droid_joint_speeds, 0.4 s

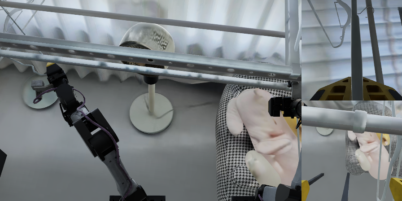R joints -13 77 97 -83 -6 -12, 274 -277 318, 48 0 -88, 1 -100 1, 94. L joints 36 126 71 61 7 -90, 497 567 204, 87 48 11, -9 -6 99, 6. Camera -248 179 1445, 43 0 -90, 1 -100 0

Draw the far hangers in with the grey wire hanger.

[0.00, 0.00, 0.00, 0.00, 0.00, 0.00, 0.00, -0.12, -0.48, -0.58, 0.02, 0.01, -0.02, 1.00]
